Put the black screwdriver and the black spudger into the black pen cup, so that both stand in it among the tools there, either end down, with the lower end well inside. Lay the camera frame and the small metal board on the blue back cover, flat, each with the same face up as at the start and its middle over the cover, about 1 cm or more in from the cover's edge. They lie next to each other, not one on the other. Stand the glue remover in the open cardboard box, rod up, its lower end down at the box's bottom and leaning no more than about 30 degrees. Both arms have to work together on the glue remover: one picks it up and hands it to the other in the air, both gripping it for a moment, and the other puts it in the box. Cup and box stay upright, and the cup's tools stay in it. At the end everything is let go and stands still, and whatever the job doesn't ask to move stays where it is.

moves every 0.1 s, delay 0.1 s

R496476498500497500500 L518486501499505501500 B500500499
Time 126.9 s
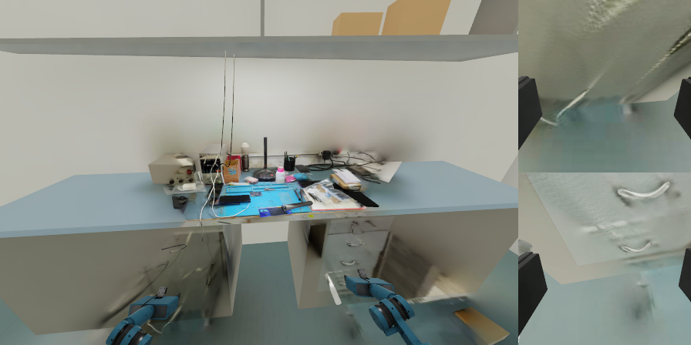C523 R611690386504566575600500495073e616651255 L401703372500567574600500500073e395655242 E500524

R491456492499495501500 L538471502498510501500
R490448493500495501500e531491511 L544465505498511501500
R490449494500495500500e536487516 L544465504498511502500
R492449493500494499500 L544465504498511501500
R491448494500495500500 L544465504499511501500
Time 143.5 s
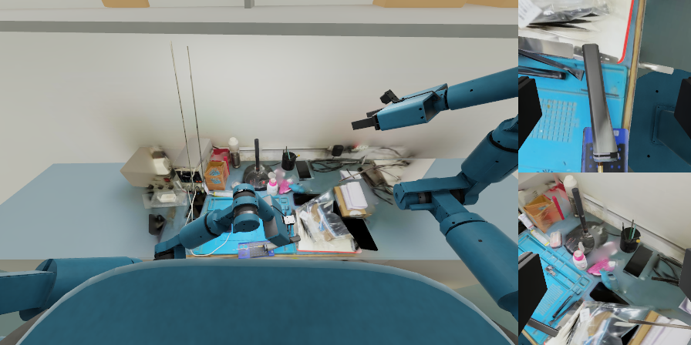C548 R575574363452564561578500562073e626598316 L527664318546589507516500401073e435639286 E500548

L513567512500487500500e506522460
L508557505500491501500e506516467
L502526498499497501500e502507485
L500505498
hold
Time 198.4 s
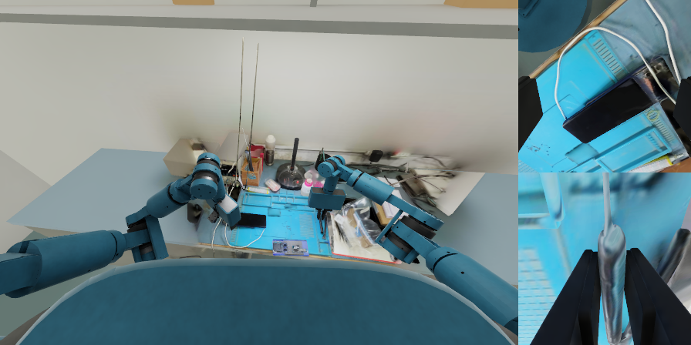C548 R573695352497597475599500488013e614618308 L470655329500600500428500570072e413625311 E500548

R500500500500500500504
hold
R500489500
R500479500
R500477501
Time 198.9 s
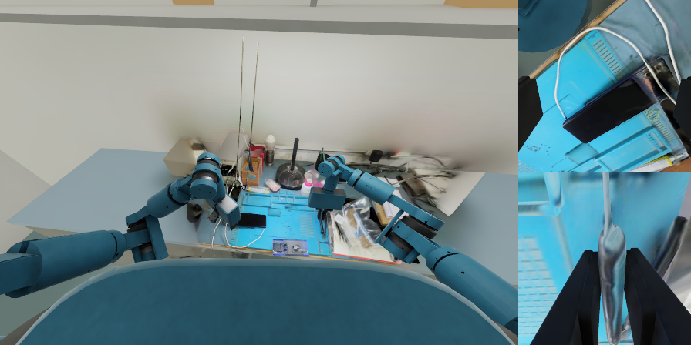C548 R573693352497597475599500488013e615618308 L470655329500600500428500570072e413625311 E500548

R500477501
R500487501
R500497501
hold
hold
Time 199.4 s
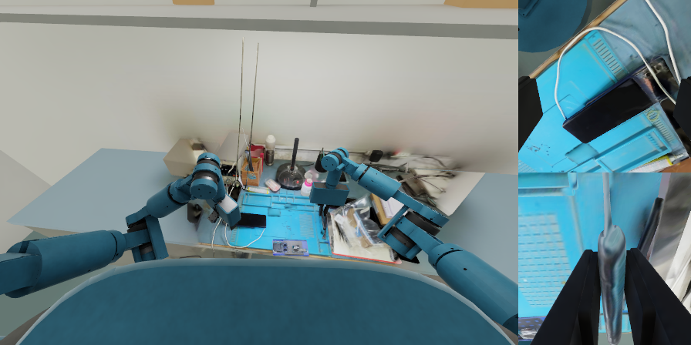C548 R573685352497597475599500488013e617615309 L470655329500600500428500570072e413625311 E500548

R506488508508502498500
R512476515515504496500
R514472517517504495500
R514472517517504495500
R513472517517504496500
R513472517517504496500
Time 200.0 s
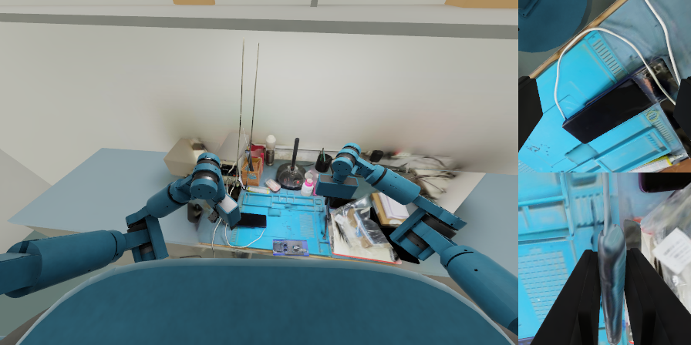C548 R579672360504600503598497480013e626615307 L470655329500600500428500570072e413625311 E500548

R513472517517504496500e508504494
R513472517517504496500e505505494
R513473516517504496500
R513472516517504495500
R513472516517505495500
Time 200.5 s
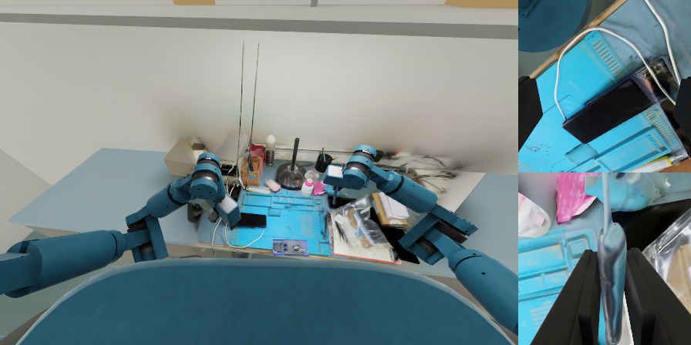C548 R587656370514593535595496470013e631616304 L470655329500600500428500570072e413625311 E500548

R513471517517504496500
R513471517517504495500
R514472516517505495500e501503497
R513472516517504495500e501504496
R512472516517504496500
